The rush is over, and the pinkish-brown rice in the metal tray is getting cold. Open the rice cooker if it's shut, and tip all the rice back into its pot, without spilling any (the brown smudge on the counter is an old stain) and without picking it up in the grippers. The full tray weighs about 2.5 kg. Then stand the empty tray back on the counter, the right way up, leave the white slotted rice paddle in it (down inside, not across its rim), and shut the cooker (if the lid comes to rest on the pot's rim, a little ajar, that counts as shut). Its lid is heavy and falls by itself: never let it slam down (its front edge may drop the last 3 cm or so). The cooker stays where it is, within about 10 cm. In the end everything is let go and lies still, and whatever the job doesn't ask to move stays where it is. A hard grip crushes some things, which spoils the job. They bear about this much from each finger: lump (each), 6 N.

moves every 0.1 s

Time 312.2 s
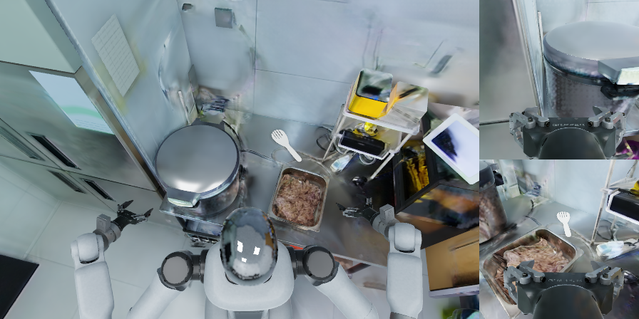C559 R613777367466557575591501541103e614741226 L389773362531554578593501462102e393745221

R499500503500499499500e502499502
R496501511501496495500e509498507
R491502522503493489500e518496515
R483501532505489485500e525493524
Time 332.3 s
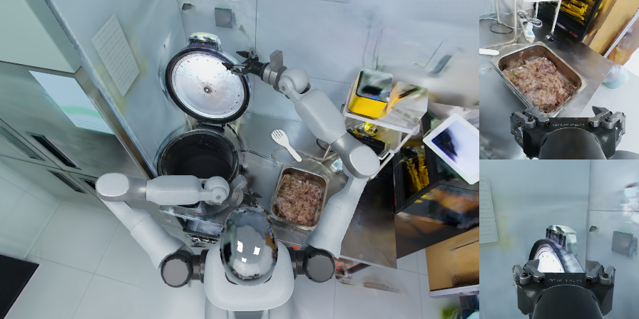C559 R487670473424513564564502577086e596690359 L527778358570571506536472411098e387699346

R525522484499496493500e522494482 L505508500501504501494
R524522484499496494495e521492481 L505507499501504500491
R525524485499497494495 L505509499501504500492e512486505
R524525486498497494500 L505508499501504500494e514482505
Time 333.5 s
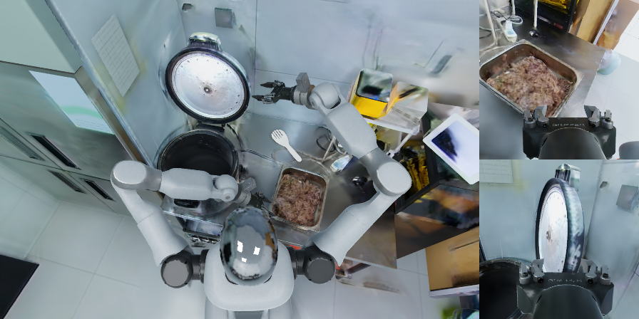C559 R514701457423537551553494584069e616688342 L533786356569573498520479404070e400691354

R521528489497498495500e507493486 L505507500501504500495
R522528489497498494494 L505507499501504501491e514492505
R522529490497498494495 L505507500501504501492e515490505
R521529490497499495500 L505507500502504500494
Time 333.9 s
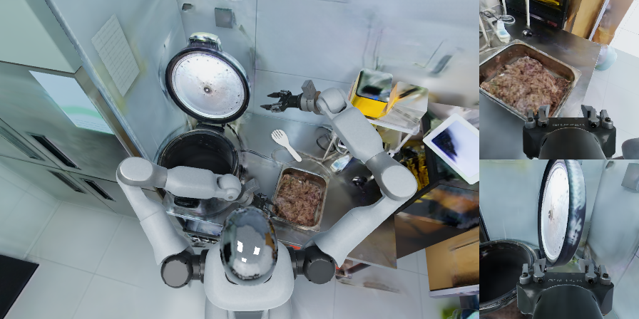C559 R523712453425546548550493586063e619687338 L536789356568573496514481403061e405689356

R520529489497499495493 L505508501502504500492
R520530488497498495494e505497490 L505508498501504501493
R520529489497498495500e504495491 L505507499501504501495
R521530490497499495494 L505507499502504500491
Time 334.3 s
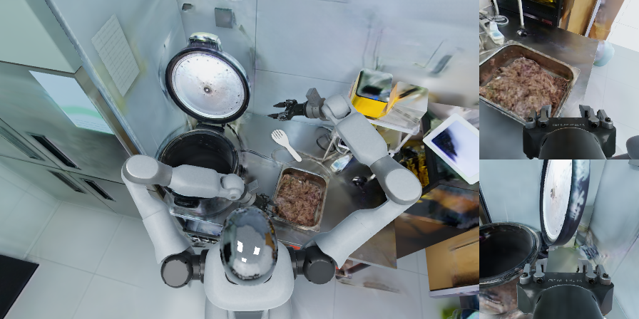C559 R531724449428553544548492587057e621687334 L538791355567574494508484402053e409689358

R520530490496499495494 L505507500502504500492
R519530490496498495500 L505507499501504501494e514496504
R519529490497498495493 L505507500501504501491e514495504
R520530490497499495494 L505507500502504501492
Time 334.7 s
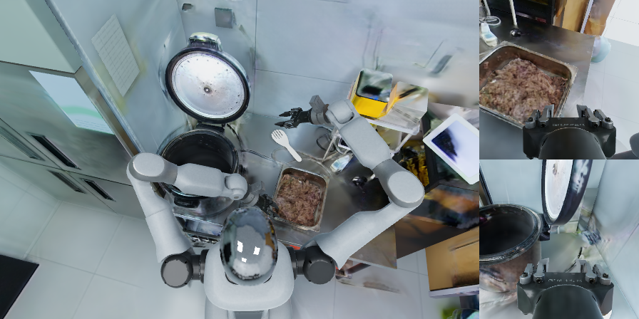C559 R539735446431560541546493589049e623689332 L540794355566575491502487401043e413689360

R519530490496499495500e502498494 L505507500502504501495
R519530490496499495494e501497496 L505507499501504500493
R520531491497499495495 L505507500501504500494
R518530490497498495500 L505508500502504501500
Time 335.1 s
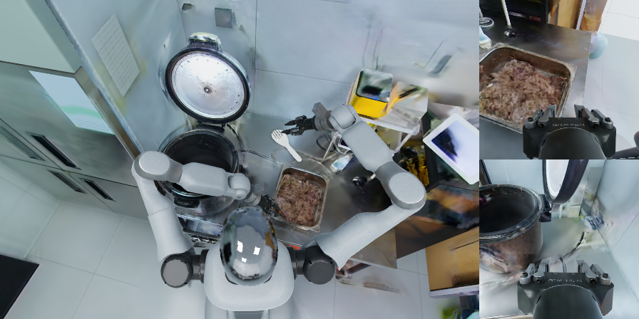C559 R547747442435567537544493590043e624689330 L542797355564576489496489401035e417689362

R519531490496498495493 L506508499502504501500
R519532490496499495494 L506508499501504501500
R519531491496500495500 L505507499501504501500
R518531490496499495500 L505507500502504501500
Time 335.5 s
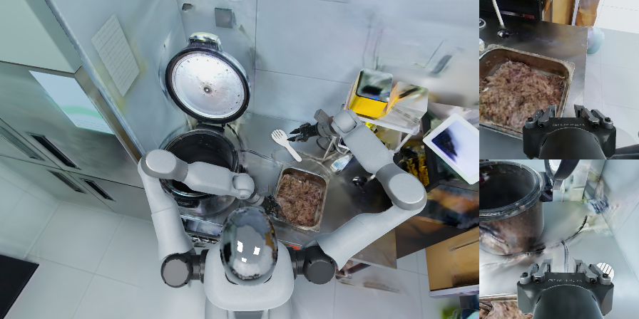C559 R555759439441573533542494590038e625690330 L544799354562577488490492401034e422690364

R518532489496498495500 L505508499502504501500e506509506
R519533490496499495500 L505508499501504501500e505511506
R519533490496499495500 L505507499501504500500
R519532490496499495500 L506507500502504500500
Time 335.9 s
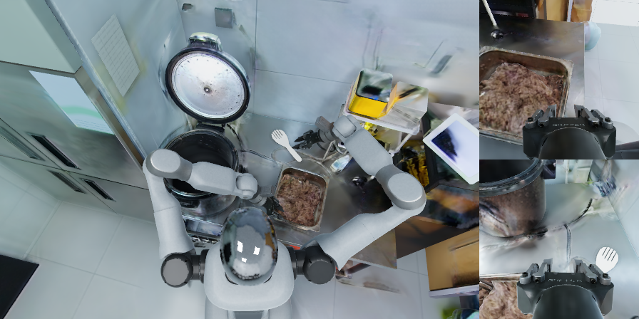C559 R561770436445579529540495591038e626691330 L546802354561578486485494401034e425692366

R518532490496499495500 L505508498502504501500
R519532490496499495500 L505509498501504502500
R519533490496499495500 L504509499501504501500
R519532491496499495500 L504509501502504501500e505512505
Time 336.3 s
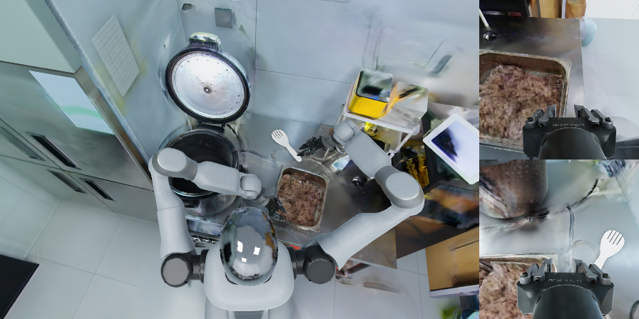C559 R570784432452584524539496592038e626693332 L548805354558580485479497402034e430693367

R518532490496499494500 L504510500502504502500e505513506
R518533490495499494500 L506508498501504501500
R517532491496499494500 L505508499502504501500
R518533491496499494500 L504509500502503501500
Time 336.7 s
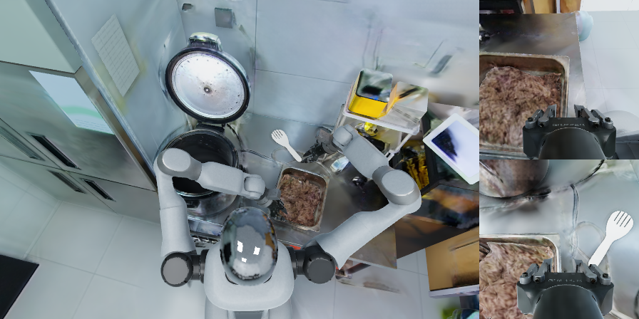C559 R577796429459589519537498593038e625695334 L550808353556581484473500404034e433696369

R517532490495499494500 L504511499501503502500
R516530491496499494500 L503511499501503502500
R511520494497499496500 L501507500e501511504
R508517495497499496500 L500507501501502501500e498512504
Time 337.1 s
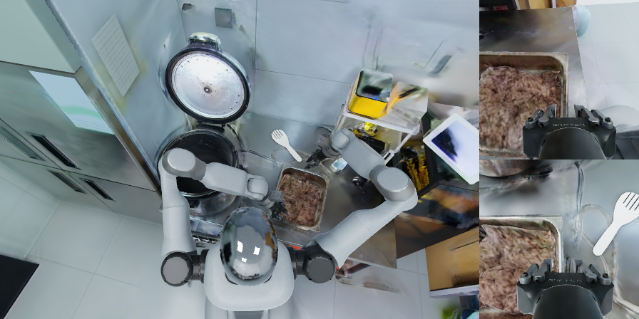C559 R582806426466593514536499593038e623696337 L551812353554583484470501405034e436698370

R507516497497499496500 L501506500
R506517496497499496500 L501505500501502501500
R507515496498499496500 L500505499
R505512497498499497500 L500505500
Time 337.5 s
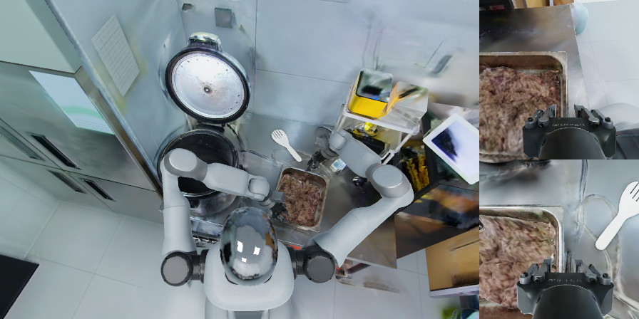C559 R584811425470595511534500594038e621697340 L552813353553583483468501405034e437700371

R504509497498500498500 L499505501501501501500
R504508498498500498500 L499504500
R504507498 L499503500e498508502
R503506497499499498500 L499503501e497509502
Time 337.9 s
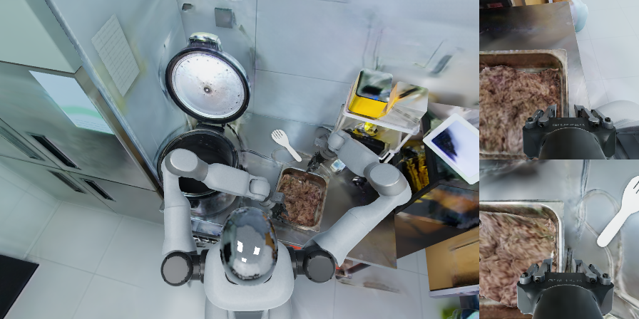C559 R586813425472596509534501594038e620697342 L551815353552584484467502406034e438701371

R503506497 L500502500
R502506498499500499500 L500502500
R502506498 L500502500500501501500
R502504498
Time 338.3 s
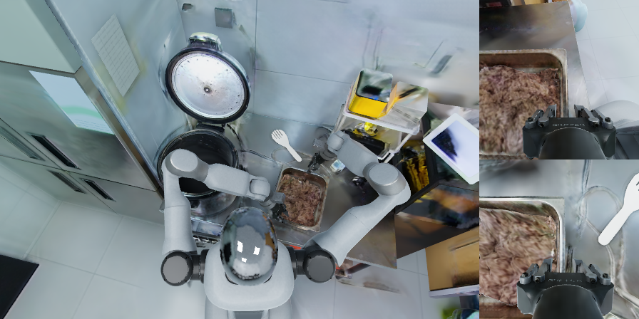C559 R586815425473596509534501594038e620697342 L552815353551584483466502406034e438702371

R501502499
hold
R501502499
R501502499
hold
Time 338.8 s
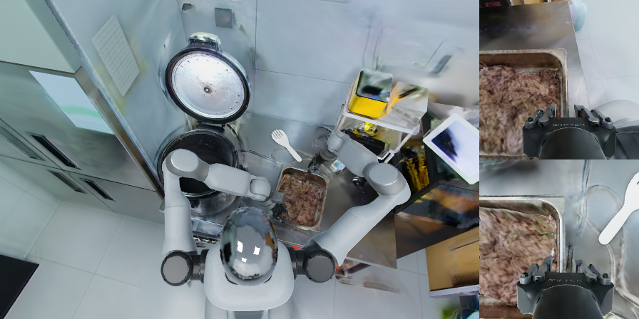C559 R586815424474596509534501594038e620697343 L552815353551584483466502406034e438702371

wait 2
R502504499498499495500 L498504501
R504508498496499490500 L497508502500500499500
R503509498496499489500 L496510502
R505510499496499489500 L496510502
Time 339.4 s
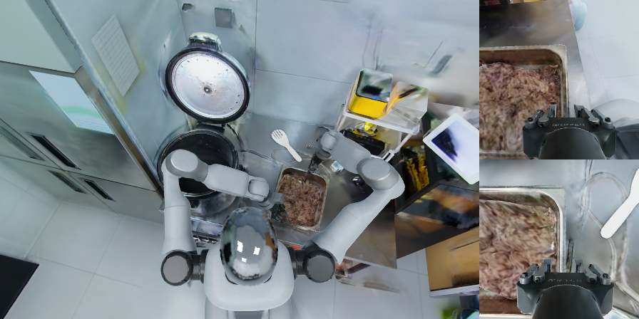C559 R588818424486599504533501594038e615696347 L550818354551584483466502406034e438704372

R503518499497500493500 L506517499
R499523500499500497500 L512522496499499499500e508527506
R499519499 L511518494e505526505
R498514500499500499500e492504509 L510513497
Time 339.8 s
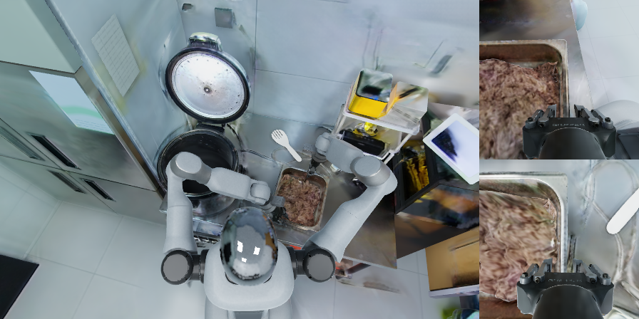C559 R589826423491600502534501594038e612698351 L553825353552584483466501406034e439711373

R498513502e491502510 L511512498
R500514500 L509512496
R501512499 L507511497
R499508500500500499500 L506508498
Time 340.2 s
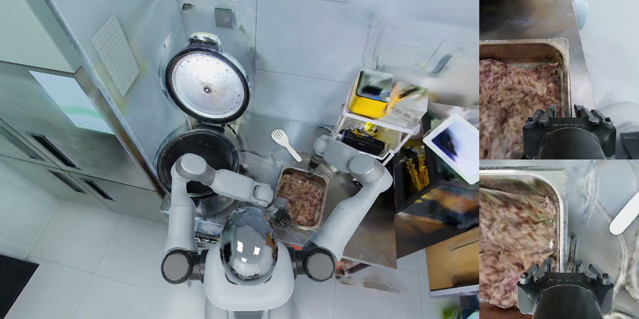C559 R588831424492600501534501594038e609700354 L557830352552584483466502406034e443716374

R498506501 L504507498
R498505501 L504506499
R499505500 L503505499500500499500
R499504501e494499505 L503504499e500508501
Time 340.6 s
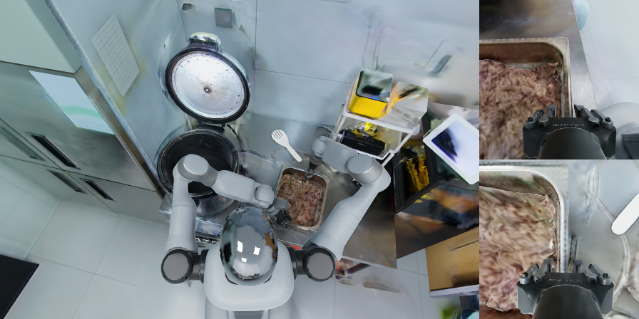C559 R588833423493600501534501594038e608701355 L558832352552583483466502406034e444717374

R498504501e493498505 L503505498
R501503501 L504504498
L503502499
R500501501500500499463 L502501499500500499466
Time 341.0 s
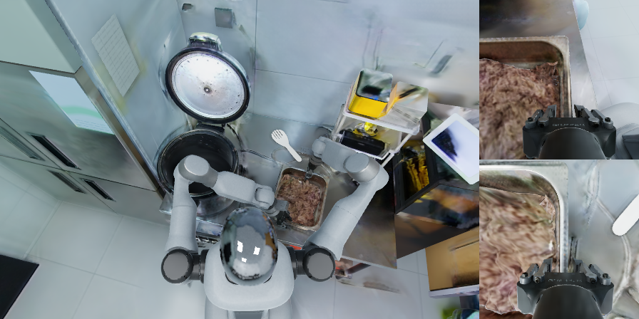C559 R588834424493600501534501594032e607701356 L559833351553583483466502406029e445719374

R499501500500500499463 L501500500500500499466
R499500500500500500474 L501500500500500500477
R500500501500499500487 L501500500499500500488
R500500501500499500487 L500500500499500500488
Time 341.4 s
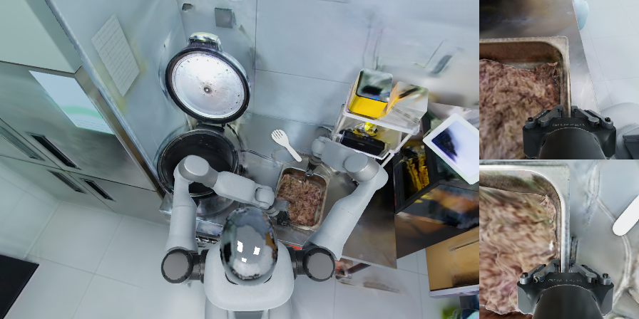C559 R588834424493600501534501594014e606701357 L559833351553583483466502406013e445719374

R500500501500500500487 L501500500500500500488
hold
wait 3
R502495500500501499490 L500495501499501499490
R505490500499503498490 L499490502499502498490
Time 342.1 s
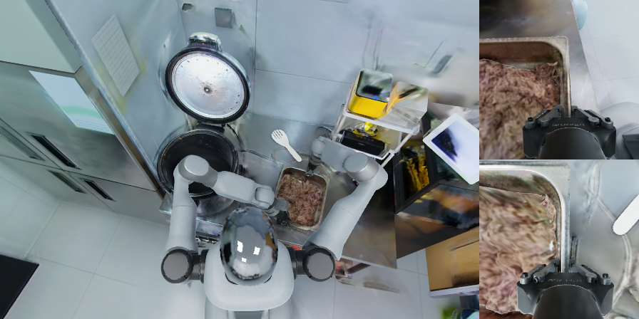C559 R588834423494600500535502594013e606700357 L558833351553583482465502406013e444719374

R508480501499505497490 L497480506498504496490
R508471505499505497488 L498470509498506495490
R503461513502505499489 L496462515500506497490
R498455519504505501489e494474492 L493459519503505500490e484478496
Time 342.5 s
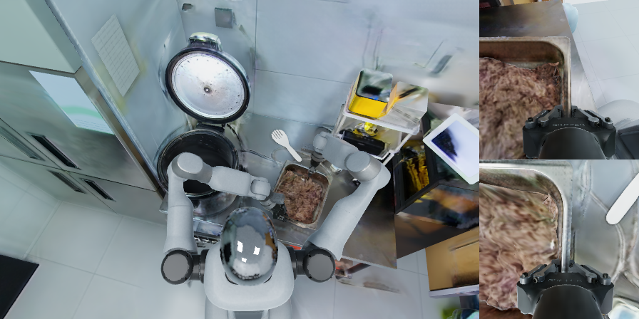C559 R591825423497600499542503591012e606695355 L553824355552582477458501409012e439712373

R492454521506504504490e495474490 L490458521504504502490e484475495
R489455521506503505490 L489459519504503503490
R485457522507501507490 L487461518506502504490
R482457523508501507490 L487462518507501505490
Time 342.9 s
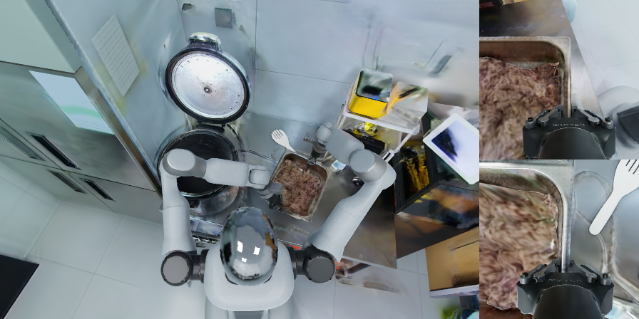C559 R586810430489599506545500589012e606688351 L546811363545587481455504411012e435700370

R480457524508500507490 L486463518506501505490
R479456523508500507490e498482490 L485464517506501505490
R477456523509499507490e497482490 L485466516506500504490
R476456523509499506490 L485466515507500504490
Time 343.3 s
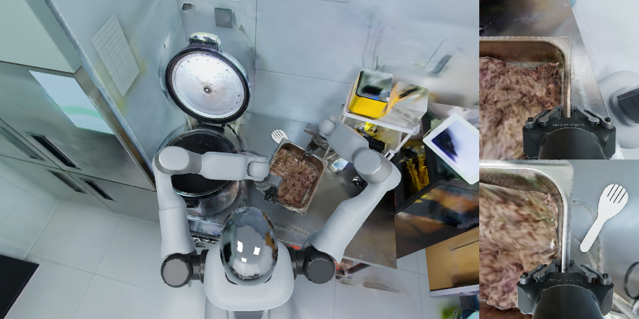C559 R578797436480597514546497589012e606683348 L538799370537592489454508412012e433688365

R474457521508498506490 L484467513506499504490e496463480
R473456521508498506490 L484467512506499504490e497461478
R472456521508498505490 L484468512506499503490
R471456520508497505490 L483469511506498502490
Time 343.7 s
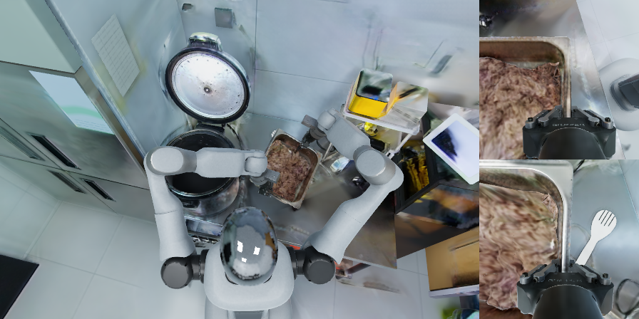C559 R569784442473594520545493589012e605679346 L530788375530595497455511411012e432676358

R481469515506498503490 L491479506503499501490
R492481509504499502490e495492497 L500489502e501488491
R497489506503500501490e496493498 L504495500e503493495
R497488507503499500490 L504495500
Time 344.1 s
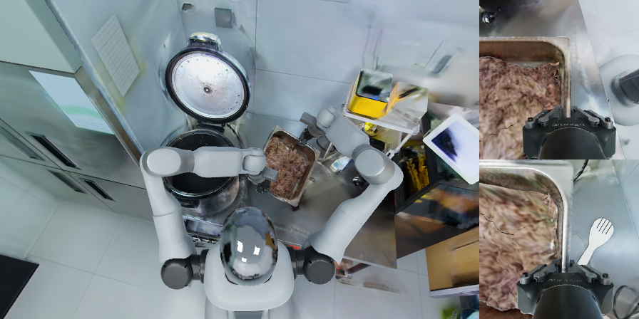C559 R566781443472593522544492589012e604677345 L528786376529596498455512411012e431672355

R496487507503499501490 L504495500
R496487507503499501490 L504495500
R496489506 L503495500
R496491505 L503496499
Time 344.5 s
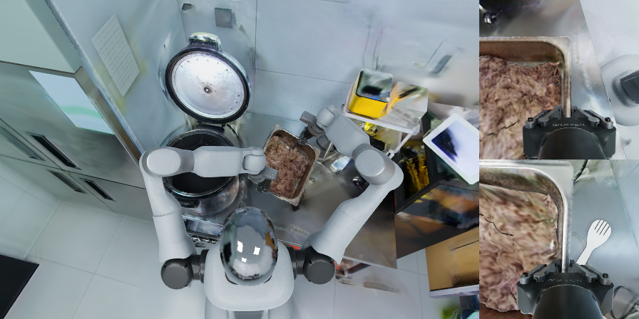C559 R566779444472593523544491590012e604677345 L528785377529596499456513411012e431671355

R497494504 L503498498
R497496502 L502499497
R497497501 L502499497
R498498501 L501500497
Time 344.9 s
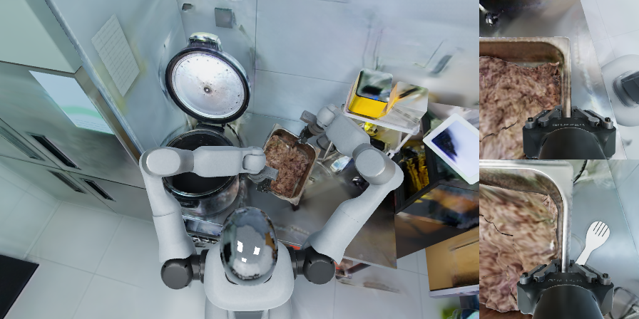C559 R566778444472593524543490590012e604676345 L528785377529596500456513411012e430671355

R498499501 L501500497
L501500497
L501500498
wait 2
R493492503501500501490 L494494501501499500490
R486484506502499501490 L489488504503499501490
R477473510504498501490 L482481507504498502490e493478479
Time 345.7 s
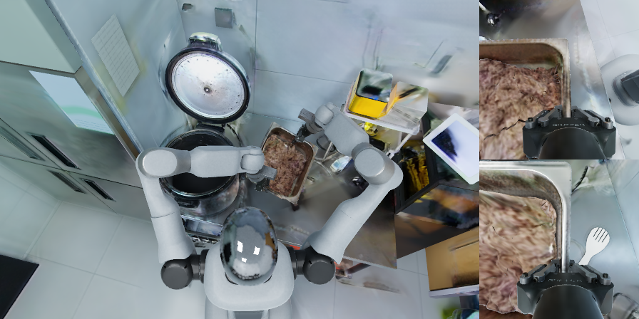C559 R561774446469592525542490590012e602675345 L526781377529596501456514411012e428669352

R473468512505498502490 L477478509505497503490e493473473
R467465512505497502490 L471475510505496503490
R465464512505496501490 L469475510505495502490
R468468510505496501490e481486501 L471479509504495502490e487479470
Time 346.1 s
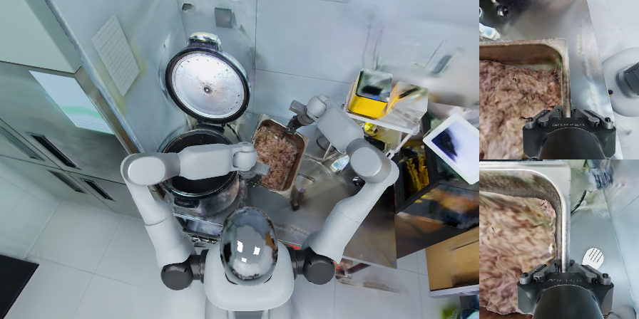C559 R547761450465589529538485591013e597671345 L516771379526596508460519410013e423660341

R472473509504497501490e481487501 L474483509504496502490e494478469
R477478507503498500490 L476485508504496502490
R477480506503498500490 L475486507503496502490
R476479507503498500490 L473485508503496502490
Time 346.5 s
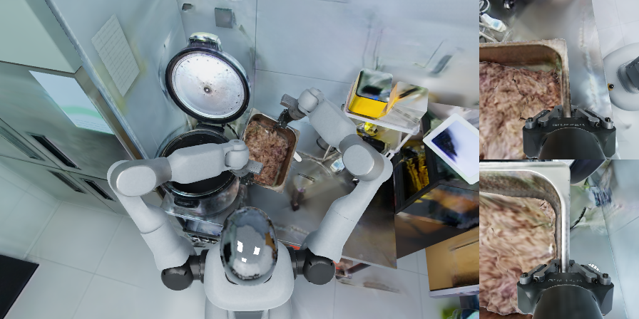C559 R535752452462587531534482592013e591667346 L507764380524596513463521409013e419654331

R475479507503498500490 L473485509504496502490e494485471
R474480507503498500490 L471486509504496502490e497483468
R474481507502498500490 L470486509503496502490
R475483507502499500490 L470487508503496502490
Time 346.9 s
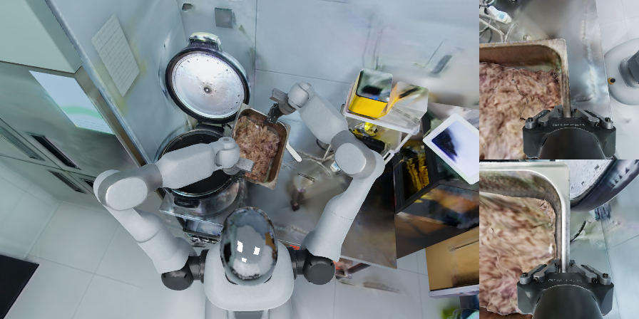C559 R522743453459585532530479593013e585665347 L498758382522596517466524409013e416649320

R473484507502499501490 L467488509503496503490e492492474
R472486506502499502490 L465488508502496503490e495491473
R472486507 L465488508502496503490
R471488507502500502490 L463489509502496504490
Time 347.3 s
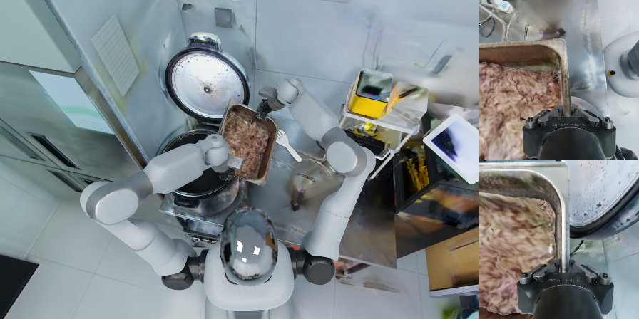C559 R509737455456583533528478593013e579665349 L486753382519596519468525408013e413647311

R470490507502500503490 L461490509502497504490
R472492506501500503490 L462491508502497504490
R472494506501500503490 L461491508502497504490e494498480
R472495507501500504490 L460491509502498505490e496498481
